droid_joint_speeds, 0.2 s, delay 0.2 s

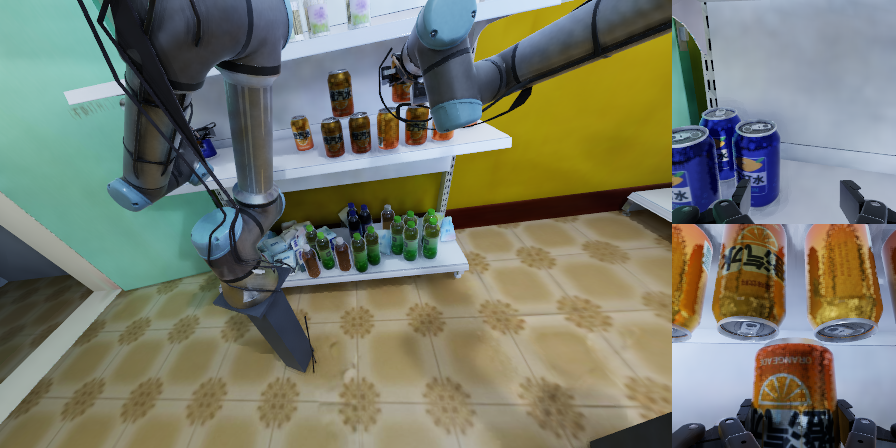R joints 143 -66 90 -181 -121 13, 482 133 898, 89 31 -34, -33 95 0, 67. L joints 2 -68 -150 4 34 -150, 343 828 827, 81 49 -31, 51 -86 0, 74. Camera -261 41 997, 70 37 -61, 34 -92 -17

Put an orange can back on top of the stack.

[0.00, 0.01, 0.02, -0.03, 0.00, 0.00, 0.70, 0.00, 0.00, 0.00, 0.00, 0.00, 0.00, 0.16]
